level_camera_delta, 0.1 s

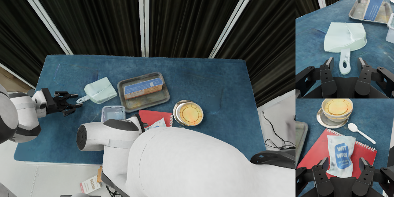R 11 741 140, 58 79 19, 34 -3 -94, 63. L -352 812 319, 70 57 43, 53 0 -85, 50. Camera 843, 1 93 38, 100 -1 0

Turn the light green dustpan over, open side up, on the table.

R537501498479482515462 L509508507500499501501
